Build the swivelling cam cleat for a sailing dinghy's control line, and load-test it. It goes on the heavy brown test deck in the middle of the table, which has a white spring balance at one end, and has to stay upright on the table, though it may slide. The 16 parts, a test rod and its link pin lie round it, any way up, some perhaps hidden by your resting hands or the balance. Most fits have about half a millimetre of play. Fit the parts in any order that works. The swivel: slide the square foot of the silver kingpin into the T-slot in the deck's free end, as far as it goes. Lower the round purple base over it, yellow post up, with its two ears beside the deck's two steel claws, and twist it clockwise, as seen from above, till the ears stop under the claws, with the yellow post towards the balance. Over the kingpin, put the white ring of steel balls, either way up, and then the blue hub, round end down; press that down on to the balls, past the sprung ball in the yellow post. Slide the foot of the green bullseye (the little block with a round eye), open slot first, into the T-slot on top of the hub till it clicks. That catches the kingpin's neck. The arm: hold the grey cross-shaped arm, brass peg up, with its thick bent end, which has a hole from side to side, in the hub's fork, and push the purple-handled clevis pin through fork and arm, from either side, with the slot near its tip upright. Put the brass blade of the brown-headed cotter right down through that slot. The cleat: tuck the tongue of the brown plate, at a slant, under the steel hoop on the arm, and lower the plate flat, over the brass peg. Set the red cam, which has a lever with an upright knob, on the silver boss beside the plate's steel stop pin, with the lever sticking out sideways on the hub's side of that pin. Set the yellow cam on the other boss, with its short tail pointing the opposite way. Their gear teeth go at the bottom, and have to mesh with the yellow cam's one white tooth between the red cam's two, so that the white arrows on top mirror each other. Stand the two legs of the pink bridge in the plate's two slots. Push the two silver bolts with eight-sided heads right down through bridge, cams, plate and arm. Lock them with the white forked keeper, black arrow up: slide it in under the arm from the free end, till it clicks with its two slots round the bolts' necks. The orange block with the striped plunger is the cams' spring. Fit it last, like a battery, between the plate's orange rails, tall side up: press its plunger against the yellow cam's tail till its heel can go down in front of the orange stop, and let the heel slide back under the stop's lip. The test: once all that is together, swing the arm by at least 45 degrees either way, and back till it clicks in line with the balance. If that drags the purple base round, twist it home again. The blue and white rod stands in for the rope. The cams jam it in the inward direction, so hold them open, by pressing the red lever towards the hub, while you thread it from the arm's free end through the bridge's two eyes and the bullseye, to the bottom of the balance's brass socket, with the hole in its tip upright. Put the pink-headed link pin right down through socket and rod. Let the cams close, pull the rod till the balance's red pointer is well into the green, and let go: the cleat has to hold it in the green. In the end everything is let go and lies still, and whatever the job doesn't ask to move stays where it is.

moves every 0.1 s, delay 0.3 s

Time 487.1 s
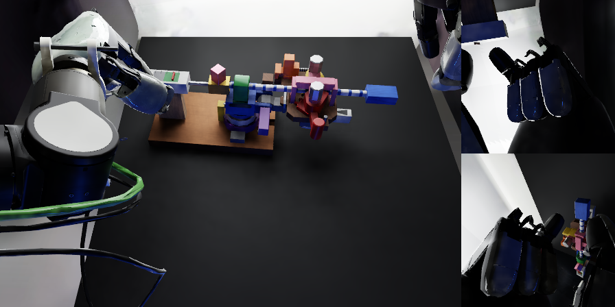C555 R553572329466594505504507400028 L471584336571545555441494581019

R520469485500493491500 L489490494491504512500
R521470484500493490500 L489489492491505512500
R520471484500493490500 L490488491491507511500
R518477485500492490500 L491487491491508510500
R516482487500492490500 L491486490491508511500
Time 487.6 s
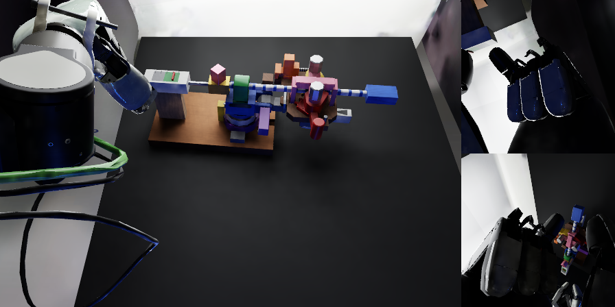C555 R561560324485599501519504402028 L466583333561568541448495585019

R510491491499496495500 L491485490492509510500
R504497496 L493484491493511509500
R502500499 L492483491494512509500
L492483492495512509500
L493482492495512509500
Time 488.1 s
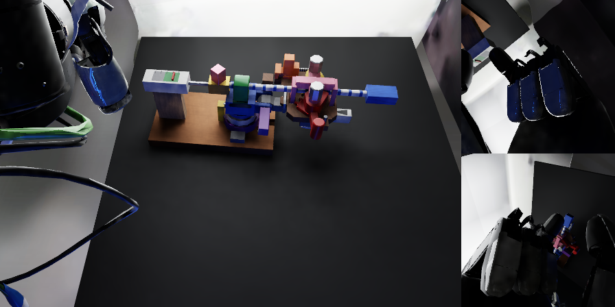C555 R568552319500600501531501405028 L460578327549585519463500593019

L493482493496513509500
L494481495498514508500
L494481495498514508500
L495480497499514507500
L496480498500515507500
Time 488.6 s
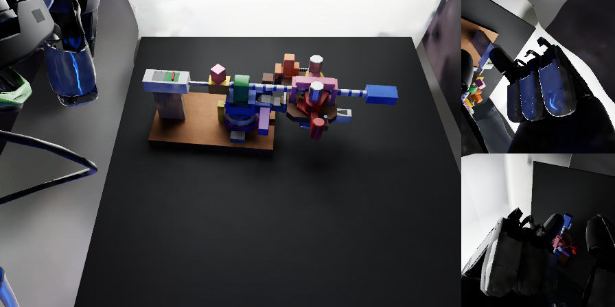C555 R568552318500600500531500405028 L455570323531595499489505599019

L496479500502515507500
L496480501503514507500
L498487501502509503500
L499490500502507502500
L499490501502508504500
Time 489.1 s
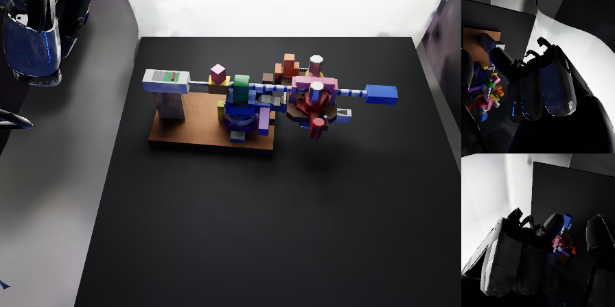C555 R568552318500600500531500405028 L452561322515599492512506599019

L499489501503508503500
L500491501502506502500
L499492501503506503500
L499492502504507504500
L500493502504508504500
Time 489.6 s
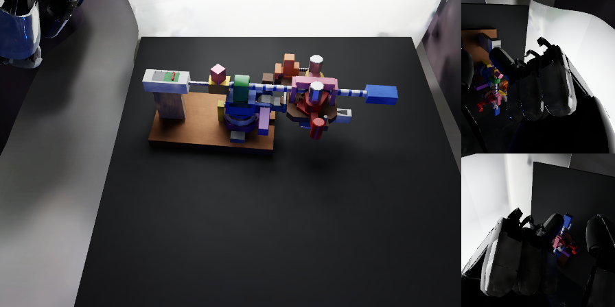C555 R568552318500600500531500405028 L451556322506600494526504596019

L500494502503507503500
L500497501501504501500
hold
hold
hold
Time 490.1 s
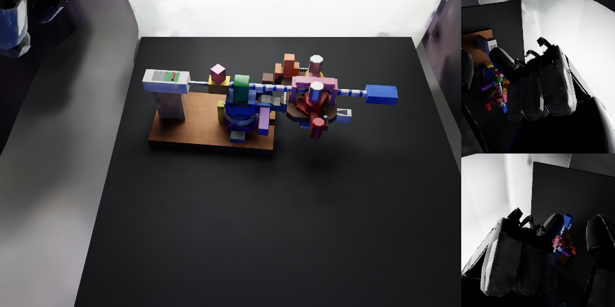C555 R568552318500600500531500405028 L451553324499600499538501593019

hold
hold
hold
hold
hold
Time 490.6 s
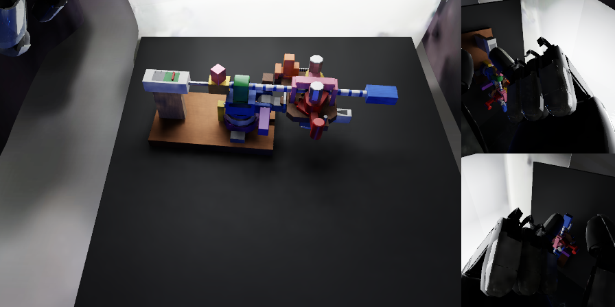C555 R568552318500600500531500405028 L451553323499600499538501593019

hold
hold
hold
hold
hold
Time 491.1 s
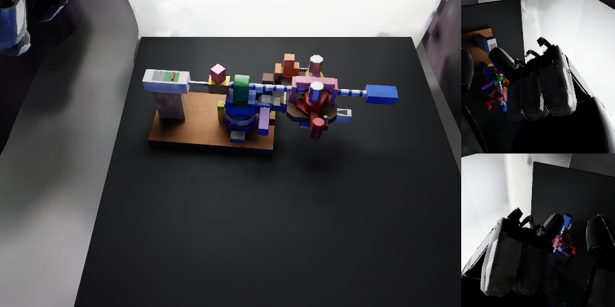C555 R568552318500600500531500405028 L451553323499600499538501593019

hold
hold
hold
hold
hold
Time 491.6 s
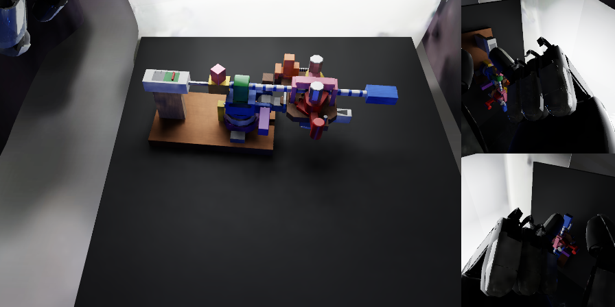C555 R568552318500600500531500405028 L451553323499600499538501593019

done
